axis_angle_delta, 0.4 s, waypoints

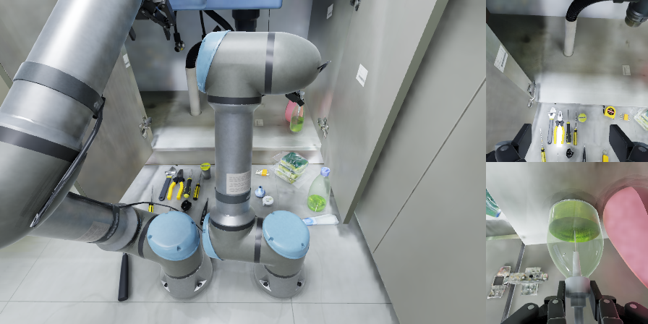R 605 -274 259, -8 -69 -72, 99 -12 0, 29. L 369 208 568, 48 2 -88, 2 -100 -1, 88. Camera -344 -41 739, 76 1 -65, 0 -100 -2

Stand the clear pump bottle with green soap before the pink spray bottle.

right position: 0.0 0.0 -0.2; rotation: 0.00 0.03 -1.00 0.6; gripper: 4.4
